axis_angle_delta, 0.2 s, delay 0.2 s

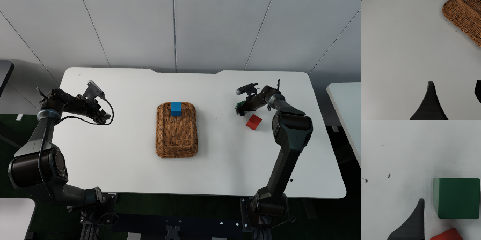R 475 -322 45, 29 16 -94, 46 -89 -1, 81. L 337 314 211, 35 -32 -88, -69 -72 -1, 56. Camera -104 -11 970, 48 1 -88, 3 -100 0

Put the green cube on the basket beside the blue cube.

right position: 1.1 0.4 -1.5; rotation: -0.21 -0.98 0.02 1.5; gripper: 7.8
left position: 0.0 0.0 0.0; rotation: 0.36 0.01 -0.93 0.1; gripper: 5.6
